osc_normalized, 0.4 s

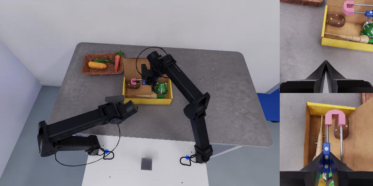R 374 25 167, 8 37 -93, 99 9 12, 14. L 206 149 163, 63 1 -77, 15 -98 12, 0. Camera -160 45 957, 50 2 -86, 7 -100 2

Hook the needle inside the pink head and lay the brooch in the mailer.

[0.046, 0.012, -0.011, -0.027, -0.014, -0.008, 1.00, 0.010, 0.024, -0.002, 0.083, -0.044, -0.062, 1.00]
